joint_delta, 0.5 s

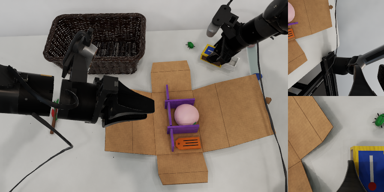R joints 5 126 -85 38 43 -81, 472 -174 63, 26 43 -86, 85 -53 -1, 44. L joints -21 70 -43 -73 58 20, 185 28 279, 4 -91 -41, -11 -41 90, 24. Camera 6 11 625, 50 4 -86, -1 -100 -5

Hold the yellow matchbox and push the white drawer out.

R493533504501469485495 L500500500500500500499
